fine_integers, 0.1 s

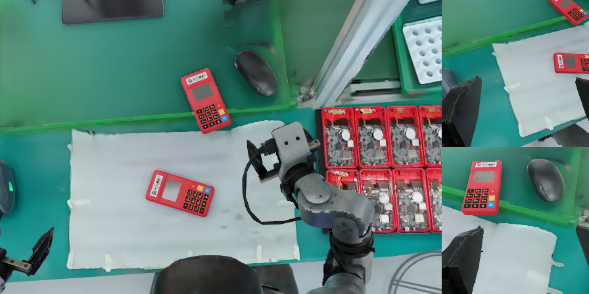R 301 -111 120, 78 29 -56, 33 -94 -2, 80. L 160 285 238, 74 -29 -61, -34 -94 5, 80. Camera 98 -5 939, 22 -1 -97, -7 -100 0
30060,-11099,11987,-25883,-4279,-13735,7980,15985,28464,23756,26242,-4272,12762,7980

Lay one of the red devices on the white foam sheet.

31007,-9811,11848,-25887,-4354,-13613,7980,15985,28464,23757,26243,-4274,12763,7980
